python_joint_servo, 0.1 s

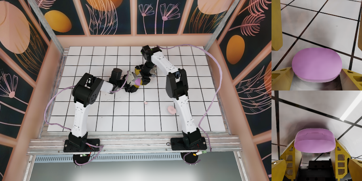R joints 23 144 132 -75 -28 93, 421 -34 58, -16 44 -89, -93 -36 0, 78. L joints -27 129 64 29 37 24, 416 -10 12, 32 -82 -47, -93 -36 -1, 58. Camera -164 1 953, 48 -1 -88, -2 -100 0
right.servo_j([0.407, 2.516, 2.298, -1.311, -0.486, 1.622])
right.gripper.move(0.078)
left.servo_j([-0.466, 2.247, 1.120, 0.502, 0.643, 0.411])
left.gripper.move(0.058)

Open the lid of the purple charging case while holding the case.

right.servo_j([0.415, 2.547, 2.260, -1.241, -0.483, 1.649])
left.servo_j([-0.465, 2.244, 1.123, 0.477, 0.645, 0.410])
left.gripper.move(0.051)
